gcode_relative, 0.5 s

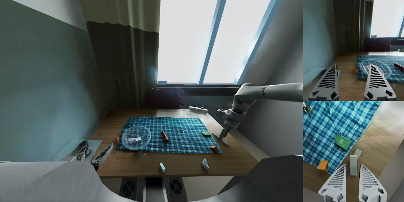R 206 -543 43, 0 0 -100, 49 -87 0, 51. L 58 291 165, 97 0 -24, 0 -100 0, 118. Base. Camera -243 25 586, 89 -3 -45, -3 -100 1

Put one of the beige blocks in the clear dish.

T1 G91 G1 X-1.4 Y-0.4 Z-16.4 A0.0 B0.1 C0.0 S52.0
